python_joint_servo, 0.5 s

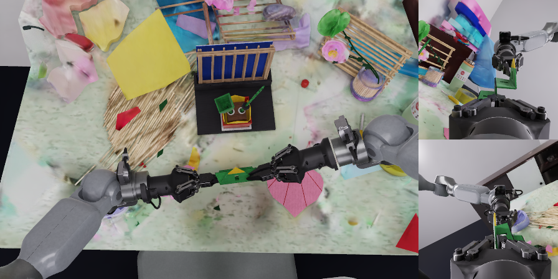R joints 42 28 -118 99 92 9 -58, 344 -80 250, -12 94 -31, 86 -5 -51, 9. L joints 33 -44 35 -83 -69 -4 59, 358 -18 199, 1 -100 8, -86 3 51, 2. Camera 124 37 1326, 28 -3 -96, -11 -99 0
right.servo_j([0.741, 0.489, -2.051, 1.722, 1.599, 0.151, -1.005])
right.gripper.move(0.009)
left.servo_j([0.573, -0.767, 0.609, -1.442, -1.201, -0.071, 1.022])
left.gripper.move(0.002)

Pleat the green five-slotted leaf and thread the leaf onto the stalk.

right.servo_j([0.764, 0.460, -2.059, 1.706, 1.589, 0.138, -1.041])
left.gripper.move(0.000)
